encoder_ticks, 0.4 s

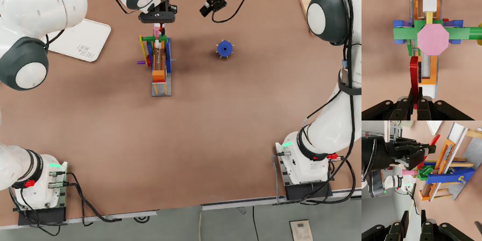R joints 28 23 -17 -101 64 86 -42, 484 -167 301, -47 77 -42, 23 -35 -91, 23. L joints -45 35 -3 -82 11 124 132, 537 -6 211, 17 -1 -99, 7 100 0, 8. Camera -210 -24 1088, 33 -2 -94, -9 -100 -1
2362,2315,1854,894,2776,3026,1571,23,1538,2447,2020,1119,2171,3457,3546,8

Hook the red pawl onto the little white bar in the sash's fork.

2362,2315,1854,894,2776,3026,1571,23,1550,2464,2010,1127,2153,3455,3557,0
